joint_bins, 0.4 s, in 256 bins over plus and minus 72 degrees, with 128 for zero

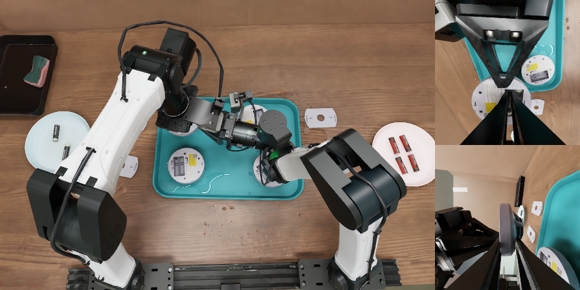R joints 29 120 45 73 -44 82, 355 79 143, 29 96 -3, 10 -6 -99, 23. L joints -20 108 97 -73 6 86, 351 106 165, 7 -13 -99, -96 27 -10, 7. Camera 63 35 809, 33 0 -94, -3 -100 -1

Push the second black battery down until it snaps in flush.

128 128 128 128 128 128 0 129 119 128 128 127 129 17
